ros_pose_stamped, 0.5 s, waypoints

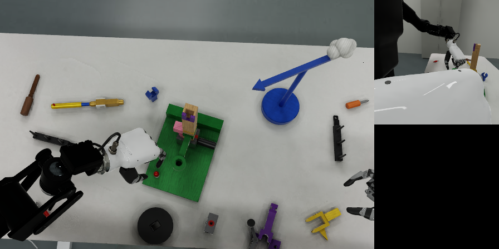R 295 -281 240, -7 99 -9, 100 8 4, 38, tips -42 126 185, -41 181 195, -48 131 147, -67 136 137, -87 143 129. L 351 99 66, -31 -31 -90, 72 -69 -1, 29, tips 18 110 196, 16 173 200, 28 130 154, 49 134 148, 71 139 144. Camera 195 9 956, 30 2 -96, 6 -100 0
right_pose: {position: {x: 0.2946, y: -0.2812, z: 0.2400}, orientation: {x: -0.490, y: -0.551, z: -0.470, w: 0.485}}
right_gripper: {position: 0.0378}
right_thumb: {thumb_x: -0.0423, thumb_y: 0.1258, thumb_z: 0.1849}
right_index: {index_x: -0.0415, index_y: 0.1807, index_z: 0.1954}
right_middle: {middle_x: -0.0476, middle_y: 0.1312, middle_z: 0.1472}
right_ring: {ring_x: -0.0674, ring_y: 0.1356, ring_z: 0.1371}
right_little: {little_x: -0.0873, little_y: 0.1431, little_z: 0.1295}
left_pose: {position: {x: 0.3511, y: 0.0994, z: 0.0656}, orientation: {x: 0.897, y: 0.383, z: -0.207, w: 0.084}}
left_gripper: {position: 0.0290}
left_thumb: {thumb_x: 0.0176, thumb_y: 0.1096, thumb_z: 0.1958}
left_index: {index_x: 0.0164, index_y: 0.1730, index_z: 0.1995}
left_middle: {middle_x: 0.0276, middle_y: 0.1296, middle_z: 0.1539}
left_ring: {ring_x: 0.0491, ring_y: 0.1336, ring_z: 0.1484}
left_little: {little_x: 0.0707, little_y: 0.1388, little_z: 0.1444}

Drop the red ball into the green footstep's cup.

right_pose: {position: {x: 0.2851, y: -0.2937, z: 0.2259}, orientation: {x: -0.510, y: -0.527, z: -0.467, w: 0.493}}
right_gripper: {position: 0.0454}
right_thumb: {thumb_x: -0.0422, thumb_y: 0.1262, thumb_z: 0.1848}
right_index: {index_x: -0.0416, index_y: 0.1802, index_z: 0.1954}
left_pose: {position: {x: 0.3560, y: 0.0964, z: 0.0667}, orientation: {x: 0.896, y: 0.388, z: -0.200, w: 0.084}}
left_gripper: {position: 0.0337}
left_thumb: {thumb_x: 0.0176, thumb_y: 0.1098, thumb_z: 0.1958}
left_index: {index_x: 0.0165, index_y: 0.1724, index_z: 0.1995}
